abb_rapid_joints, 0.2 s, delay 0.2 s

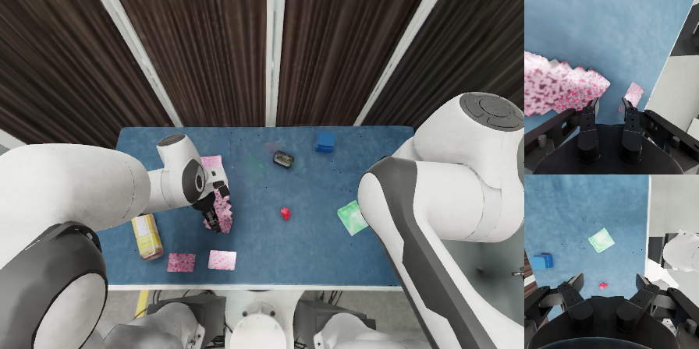R joints 0 -40 -1 -154 0 112 45, 325 -256 312, -3 2 -100, -100 2 3, 85. L joints -3 7 -5 -152 -22 133 26, 307 155 65, -41 -22 -88, -78 -42 47, 38. Camera 134 -12 888, 39 3 -92, 5 -100 -1
T_ROB_R: MoveAbsJ [0.0,-40.1,-1.0,-153.5,0.4,111.7,44.9], vmax, fine, tool0;
T_ROB_R: g_MoveTo 84.9;
T_ROB_L: MoveAbsJ [-3.0,6.8,-5.5,-151.8,-21.8,133.5,26.5], vmax, fine, tool0;
T_ROB_L: g_MoveTo 37.5;

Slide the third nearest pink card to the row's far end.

T_ROB_R: MoveAbsJ [0.0,-39.9,-1.0,-153.8,0.4,112.1,45.0], vmax, fine, tool0;
T_ROB_L: MoveAbsJ [-3.1,13.1,-5.5,-149.2,-22.6,137.0,27.7], vmax, fine, tool0;
T_ROB_L: g_MoveTo 37.7;
